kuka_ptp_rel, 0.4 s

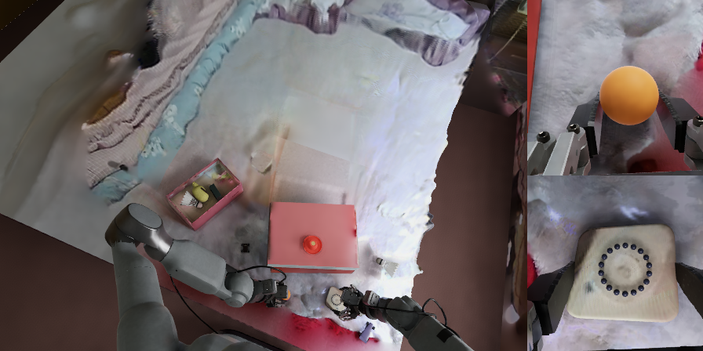R joints 5 28 -87 96 36 -6 -27, 332 -176 9, 3 49 -87, 100 -8 -1, 80. L joints 1 -47 92 -114 -66 20 -24, 275 10 15, 22 -45 -87, -90 -43 0, 41. Camera 120 29 1289, 41 17 -90, 38 -93 0

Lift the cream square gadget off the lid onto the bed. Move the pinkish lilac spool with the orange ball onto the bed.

R: PTP_REL {A1 0.01, A2 0.03, A3 -0.05, A4 0.00, A5 0.01, A6 0.04, A7 0.10}
R: GRIP(64.3)
L: PTP_REL {A1 -0.04, A2 -0.02, A3 0.09, A4 -0.02, A5 0.01, A6 -0.06, A7 -0.06}
L: GRIP(30.5)
